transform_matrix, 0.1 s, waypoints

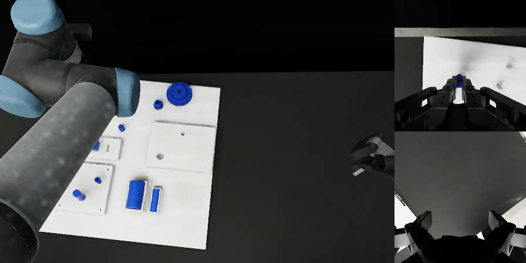R 337 -254 309, 1 -2 -100, -65 -76 1, 85. L 631 276 48, 1 0 -100, -1 -100 0, 8. Camera 224 19 848, 36 -1 -93, -2 -100 0
right matrix: 0.758 -0.652 0.013 0.337 -0.651 -0.758 -0.025 -0.254 0.026 0.011 -1.000 0.309; gripper: 0.085
left matrix: 1.000 -0.011 0.006 0.631 -0.011 -1.000 0.004 0.276 0.006 -0.004 -1.000 0.048; gripper: 0.008

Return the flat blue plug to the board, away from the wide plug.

left matrix: 1.000 -0.007 0.004 0.630 -0.007 -1.000 0.001 0.276 0.004 -0.001 -1.000 0.047; gripper: 0.000
